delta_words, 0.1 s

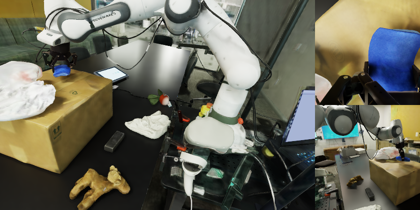R -435 332 740, -20 97 12, 78 8 62, 62. Camera 647, 8 52 85, 99 -16 0

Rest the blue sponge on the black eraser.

R right 65 up 8 near 22 cw 4 tipright 1 close 40
